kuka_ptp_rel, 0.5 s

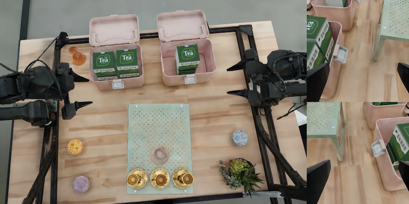R joints -7 25 41 -52 1 0, 27 -269 232, 12 82 -57, 99 -14 0, 80. L joints 9 35 42 -44 1 1, 33 233 229, 11 -79 -60, -99 -14 0, 79. Camera -258 20 1020, 28 -1 -96, -9 -100 -1

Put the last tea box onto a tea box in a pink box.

END
